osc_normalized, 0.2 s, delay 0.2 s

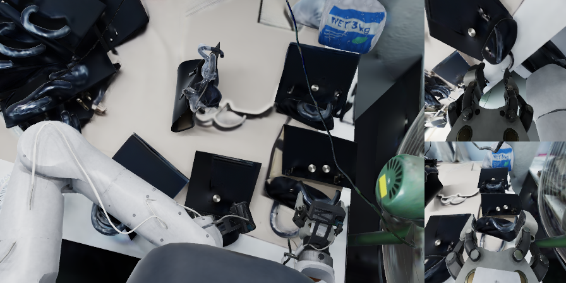R 381 -211 209, 95 1 -30, 1 -100 0, 89. L 227 38 151, 16 1 -99, -81 -57 -14, 37. Camera 189 14 1028, 31 8 -95, 26 -96 0

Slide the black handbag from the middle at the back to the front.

[0.000, 0.000, 0.000, 0.000, 0.000, 0.000, -0.48, 0.014, -0.004, 0.006, -0.002, -0.007, 0.006, 0.37]
